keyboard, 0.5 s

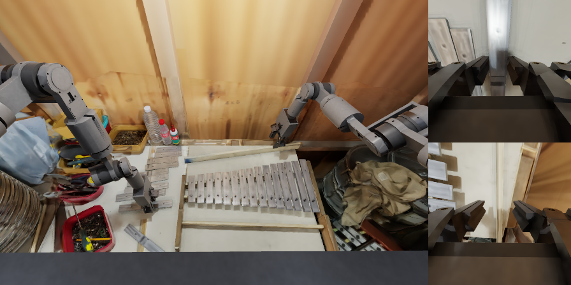R 304 829 619, -10 99 8, -15 -9 98, 49. L -277 904 320, -1 100 0, 13 1 -99, 32. Base. Camera 931, 0 81 59, 100 0 0

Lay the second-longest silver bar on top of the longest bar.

L> d1 r11 s19 e6 x32
